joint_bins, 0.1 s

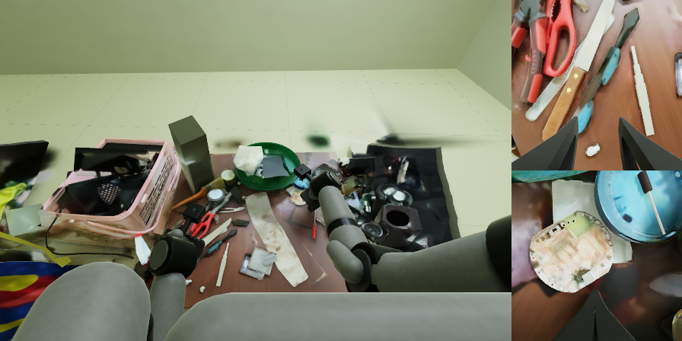R joints -4 -17 7 -67 -62 38 -39, 593 -129 17, 38 10 -92, 54 -83 14, 0. L joints 39 15 1 -144 -50 66 -61, 374 223 96, 40 -16 -90, -37 -93 0, 33. Torso joints 177. Base. Camera 64 58 725, 69 0 -72, 0 -100 0

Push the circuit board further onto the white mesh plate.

127 127 129 131 128 127 129 0 128 128 128 128 128 128 128 98 128 128 128 128
